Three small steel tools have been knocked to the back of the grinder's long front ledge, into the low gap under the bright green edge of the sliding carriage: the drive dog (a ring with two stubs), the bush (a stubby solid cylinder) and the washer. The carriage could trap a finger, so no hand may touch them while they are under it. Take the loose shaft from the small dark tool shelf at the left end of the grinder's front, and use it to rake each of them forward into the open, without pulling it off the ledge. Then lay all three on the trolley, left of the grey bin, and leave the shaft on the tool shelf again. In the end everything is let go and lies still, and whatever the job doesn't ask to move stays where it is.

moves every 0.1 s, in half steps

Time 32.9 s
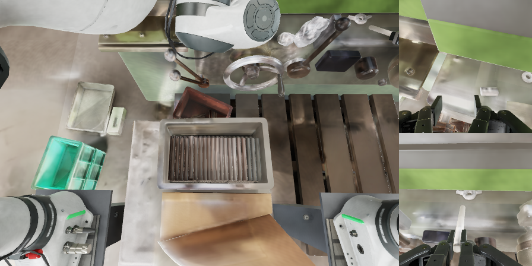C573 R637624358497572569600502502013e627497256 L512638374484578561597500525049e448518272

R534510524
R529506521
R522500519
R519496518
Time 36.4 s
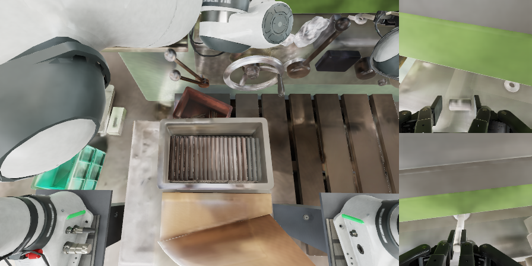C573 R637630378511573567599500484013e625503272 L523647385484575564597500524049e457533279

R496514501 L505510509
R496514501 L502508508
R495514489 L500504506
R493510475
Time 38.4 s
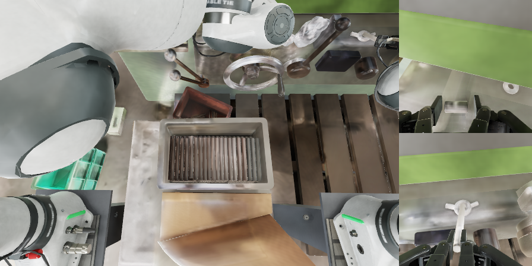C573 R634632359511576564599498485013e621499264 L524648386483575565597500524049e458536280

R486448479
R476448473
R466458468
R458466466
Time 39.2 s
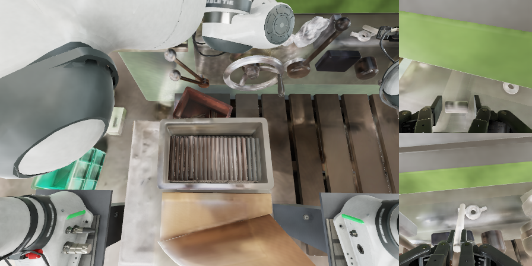C573 R628623358510576564599500486013e615495252 L524648386483575564597500524049e458535279

R474490474
R477490475
R477490475
R479492477
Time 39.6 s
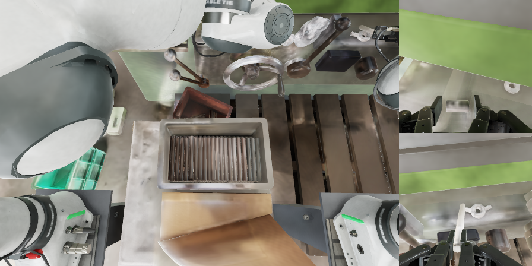C573 R624622357509576564599501485013e613494250 L524648386483575564597501524049e458535279

R485492477
R492494477
R497496480
R499496480
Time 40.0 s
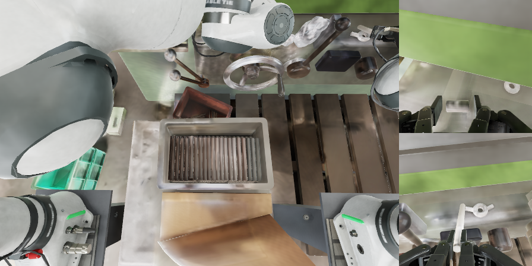C573 R623622357509576564599501485013e612494249 L524648386483575564597501524049e458535279

R499496480
R499496480
R500494484
R501494487
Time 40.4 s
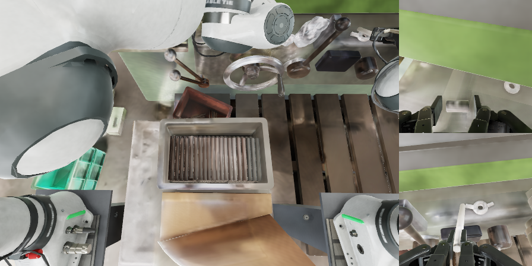C573 R622622355509577563599500485013e612494247 L524648386483575564597501524049e458535279

R502496493
R503500497
R504502501
R503504503
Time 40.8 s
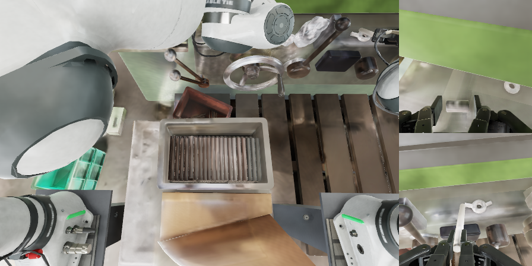C573 R623621354510577563599500485013e611494245 L524648386483575564597501524049e458535279

R499502504
R497502505
R495502505
R497502505
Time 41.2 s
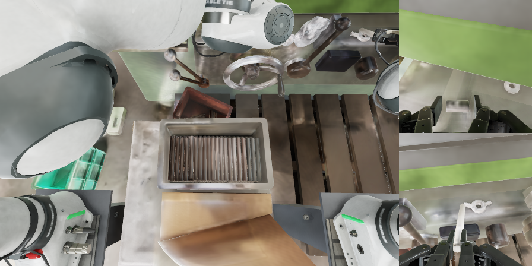C573 R623621354510577563599500484013e611494245 L524648386483575564597501524049e458535279

R497502505
R499502504
R499502504
R491484484488502503490 L500500500502500499460
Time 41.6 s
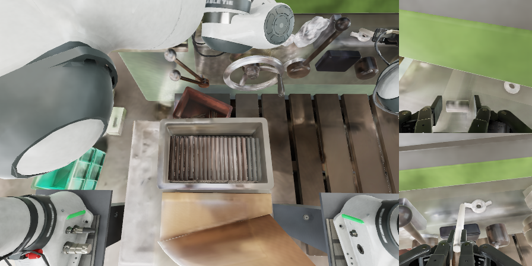C573 R623622354510577563599500484013e610494243 L524648386483575564597501524048e458535279

R486464462478504504490 L500500500502500499460
R479438446472506505490 L500500500502500499460
R476414434472508504490 L501500502502500499463
R468406428474502503490 L507480479502500499468
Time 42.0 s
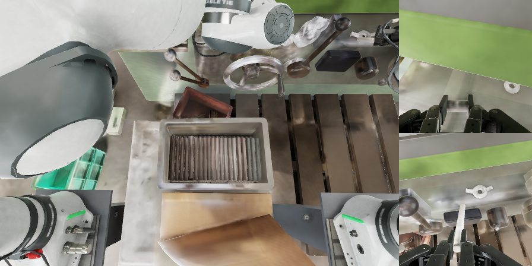C573 R620617348509587548598501481013e605494228 L524648386483575564597501524032e458534279

R463410425476496502490 L511462458502500499468
R448426431482482503490 L508444438499504498468
R434440441486470504490 L496430426498504499490
R426458456493458504490 L470430427493510496490
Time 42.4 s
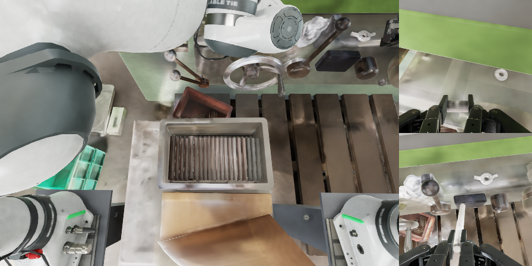C573 R613608340506592539599500486013e602497209 L527644379486575564598499522032e457530276

R423472467497450503490e540516441 L444434430488514493490
R423484477501444504490e546508465 L424444436483520490490
R423492484503442503490 L412452437478524489490
R425496485504442505490 L408456438476526488490
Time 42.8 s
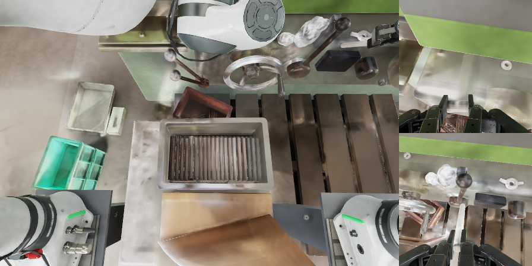C573 R602605336496592538599500510013e607499202 L520636371493580560599497515032e448517271

R425500485504442505490 L410456435476526488490
R424502488505442505490 L415460432477520485490
R424504488505442505490 L418464427477514485490
R418508495508444506490 L421470424477504485490
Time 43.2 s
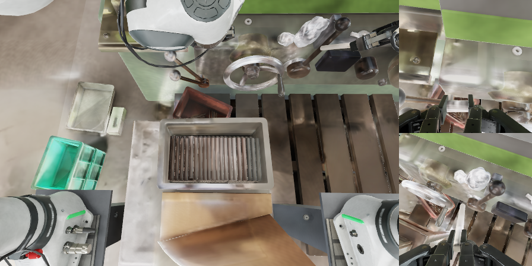C573 R590604334484592537591500540013e615499203 L506631361505587550599491506032e433506268

R413510501508444506490 L424474425477498485490
R409516517512454507490 L426480427477490485490
R408520529512464507490 L429484428477484485490
R413528545515482508490 L429488430478476487490
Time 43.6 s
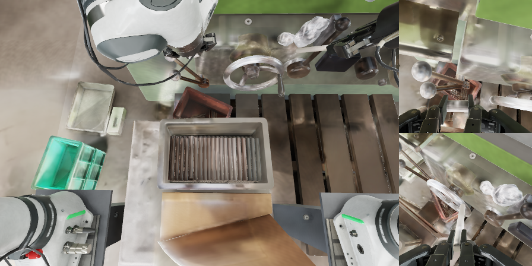C573 R576605334473589537581500559013e621497210 L495631350508592539598486514032e423500263

R420536555517494508490 L431490430480472487490
R429544565517510508490 L432492432480468487490
R437550571516522506490 L432494432480466487490
R442554578516530506490 L430494434480464489490
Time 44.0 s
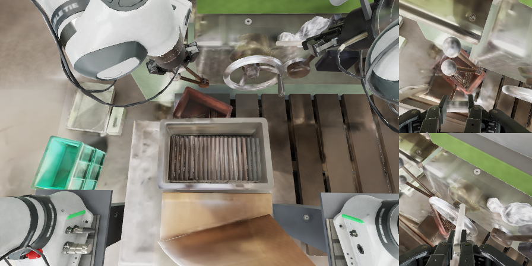C573 R566610342471584546584499554013e618493225 L484632339508595530593482533032e416497257

R444554582516538506490 L430496434479464491490
R441556580516540506490 L433500435479464493490
R442558582516542506490 L435504435479464493490
R441558580517542508490 L439512436480466495490
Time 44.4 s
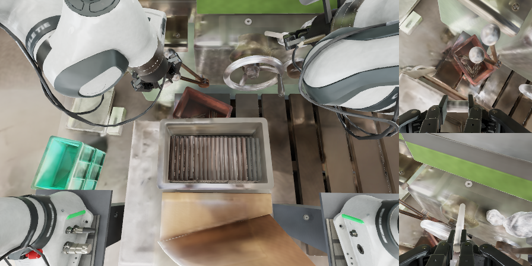C573 R557616351478579557593499537013e606494243 L474635328507598520585484551032e411495251

R442558582517542508490 L439516438482466496490
R459546563512530505490 L444524439483466498490
R479532543508520500490 L447528442484466500490
R495516526506510498490 L451534443484466502490
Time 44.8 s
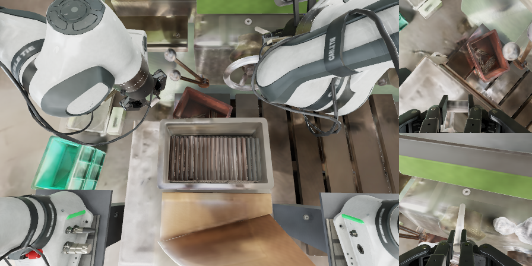C573 R550623359484576563597502523013e595499257 L465642317504599512575490565032e408494249

R502502516506506498490 L456536446484468502490
R506494509505504496490 L462542450484470502490
R508494506505502496490 L465548454486472502490
R507498502 L474560464488476501490
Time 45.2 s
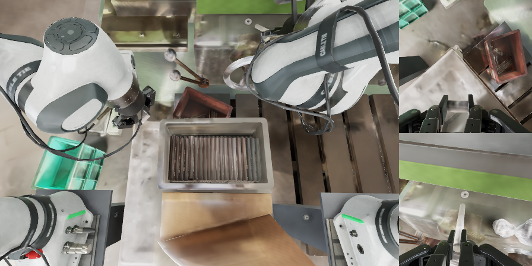C573 R550622360485575564598502521013e594500258 L458648308500600504567497574032e408494249

R505502503 L484572471490478501490
R506504500 L496584485496484499490
R506502500 L504592493498490499490
L511572503500494500490
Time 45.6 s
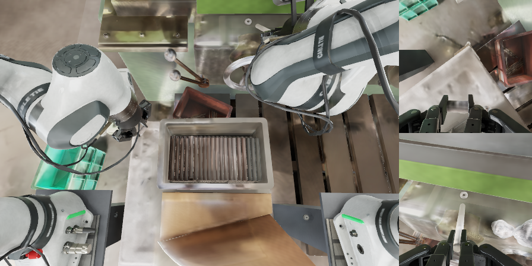C573 R551622360486575565598500522013e593500259 L453660301499600500561501580032e415496256

L515570508
L517562516
L522558519
L524550520
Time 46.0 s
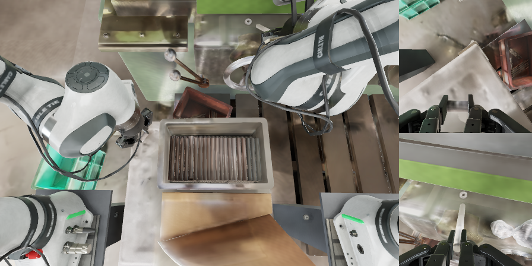C573 R551623360486575565598500522013e593500259 L452668299499600499560501580032e423500263

L523546525
L522540527
L521536530
Re493498489 L521534530
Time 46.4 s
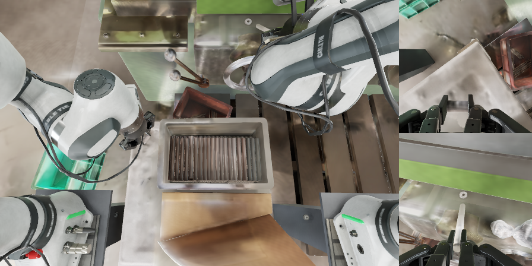C573 R551623360486575565598500522013e593500259 L453672299498600499560502580032e427503267

Re493498489 L518532528
R495500497 L518530528
R493502496 L518530526
R495504495 L519524526
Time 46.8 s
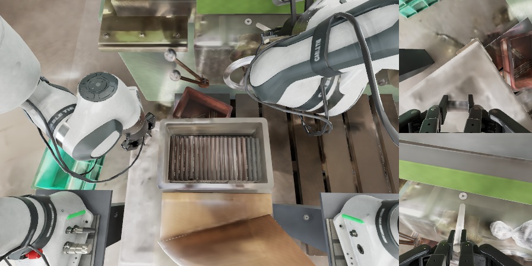C573 R551622361486574566598499522013e592500258 L453676299498600499560502580032e429506271

L519518526
L519514526
L518510528
R501500496 L518510526
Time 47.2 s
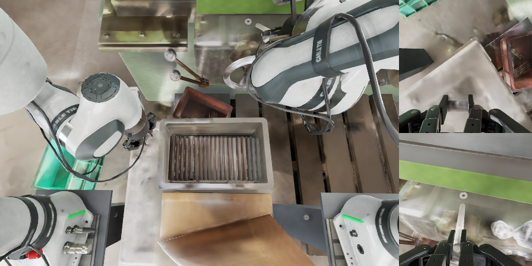C573 R551622361486575565598500522013e592500258 L454677300499600499560501580032e431507272

R501500496 L515508523
L508508514
L504506507
hold
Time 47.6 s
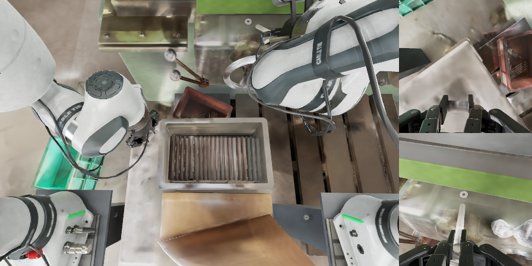C573 R551623360486575565598500522013e592500258 L455678302500600500559500580032e432508274

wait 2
L498496499
L498496499
L498496499
L499496498
L499496498
L499496498
L499496498
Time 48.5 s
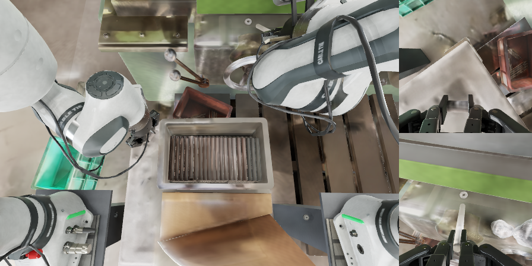C573 R551622360486575565598500522013e592500257 L455678302499600500560500580032e432509274

R497508519 L499496498499498498514
R492516538498500501490 L499496498499498498512
R490522548 L498466501500500500512
R491526558 L497436503500500500506
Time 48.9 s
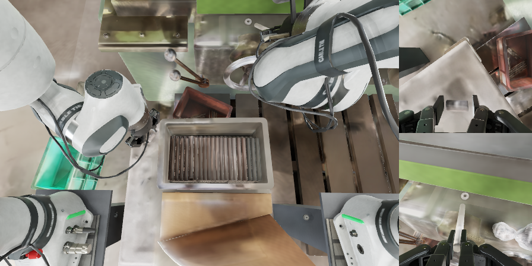C573 R550623362485575564597500523013e592500258 L456678303500600500559500581045e431508274

R490528561 L497414503
R488532561 L494396500
R486534562498504499490 L491388498
R485532560 L490390494
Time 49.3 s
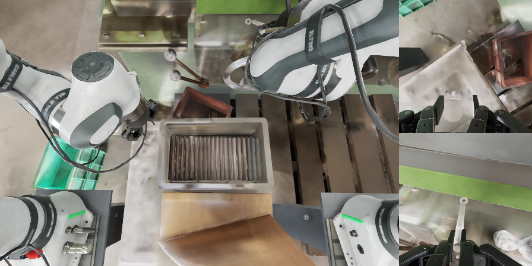C573 R549625368485576564597501522013e590502263 L456664305501600501559499581044e422500263

R485532560 L492390492
R486532556 L492390492
R487532551 L494394493
R489532542 L499396496
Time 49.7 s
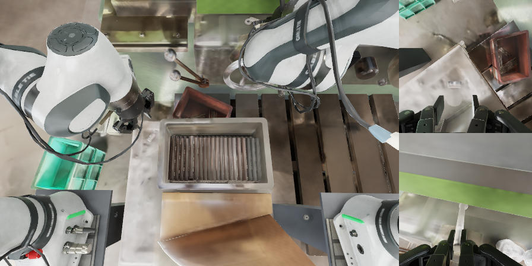C573 R548628374485576563598501522013e587505266 L457649306502600500560499580044e409494249

R491532536 L502396499499500504500
R494530531 L505402503
R495530526 L516402512499502504500
R494528522 L524402518
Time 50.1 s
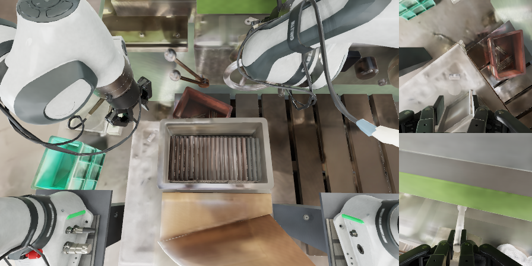C573 R548630376486576563597500522013e586507269 L459636307502600500561499579044e400493238

R491526521 L526414518
R490522517 L531422521500504506500
R490518517 L535428522500504506500
R492514515 L539430522500504506500
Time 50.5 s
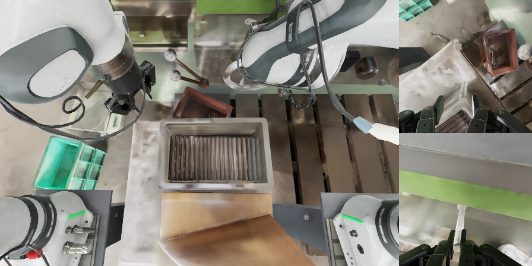C573 R548632376486577563597500522013e585508270 L464624310503600500563498578044e396493234

R492512517e484514511 L539436522500504506500
R492512517e484514511 L532448518498504507500
R497514511 L527456515498504507500
R499514504 L522464513498502507500
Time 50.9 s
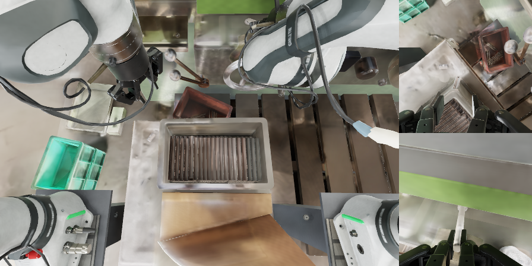C573 R547633377485576563598501522013e585508271 L469616312503600501565497576044e396493233

R499508502 L520470513498502507500
R498504501 L516476512498502507500
R499504498 L513480511498502507500
R499504496 L513482509496502507500
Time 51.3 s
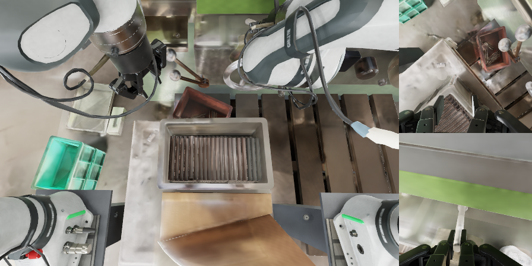C573 R547633377486576563598501522013e585508271 L472613313503600501565497576044e396493233

R499504496 L510488508496500507500
R502504491499500498490 L506492509496500507500
R502504485 L504498507498500507500
R504504484 L504500505498500507500
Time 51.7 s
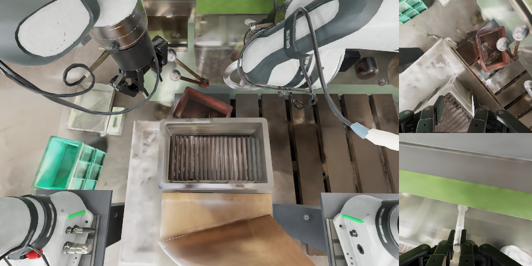C573 R547633377485576563598501522013e584508271 L472611314503600501566497575044e396493233

R504504484 L504502505496500507500
R506504486 L502502506496500507500
R507504488 L502502508498500507500
R509504487 L502502508
